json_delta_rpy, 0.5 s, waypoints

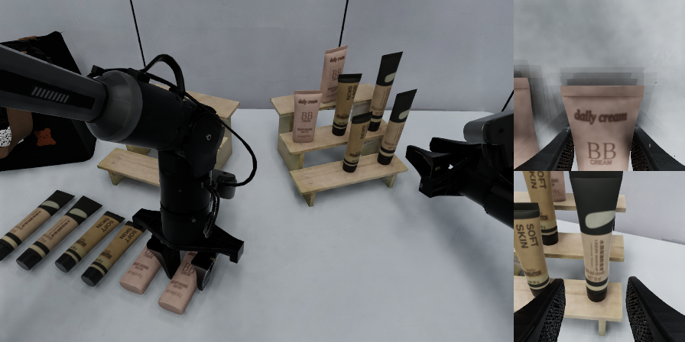R 425 -267 118, 90 38 -22, 39 -92 0, 41. L 286 71 15, -18 7 -98, -37 -93 0, 39. Camera 29 -13 439, 74 -2 -68, -1 -100 1

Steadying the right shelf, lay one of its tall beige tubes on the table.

{"right": {"position": {"x": 0.0, "y": -0.2, "z": 0.0}, "rotation": {"roll": 0.0, "pitch": -0.1, "yaw": -0.1}, "grip": 0.42}, "left": {"position": {"x": 1.5, "y": -2.0, "z": 25.1}, "rotation": {"roll": -0.3, "pitch": -1.6, "yaw": -0.2}, "grip": 0.54}}
